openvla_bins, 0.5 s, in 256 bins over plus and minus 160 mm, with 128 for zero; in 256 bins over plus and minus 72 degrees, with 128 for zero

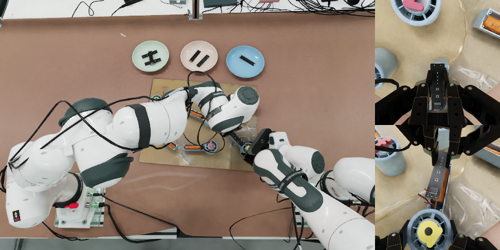R 270 110 1011, -39 -2 92, 62 -75 25, 60. L 194 28 1018, 2 33 94, 77 -60 20, 20. Camera 1037, -3 -34 -94

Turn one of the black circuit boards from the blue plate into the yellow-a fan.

128 128 128 128 128 128 57 128 128 127 128 128 128 0
